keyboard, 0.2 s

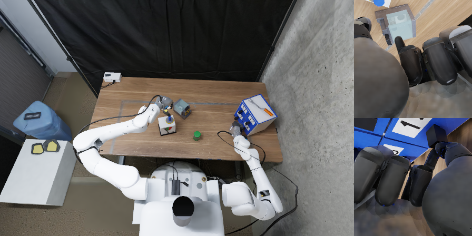R 490 1257 576, 80 50 32, 37 0 -93, 0, tips -48 -161 220, -48 -165 219, -27 -140 130, -8 -146 122, 9 -152 116. L -39 1063 618, 0 100 -1, 11 1 99, 42, tips -63 146 219, -63 199 219, -28 152 127, -8 157 118, 9 162 111. Camera 1314, 1 88 47, 100 -1 0

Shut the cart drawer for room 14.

R> d3 w1
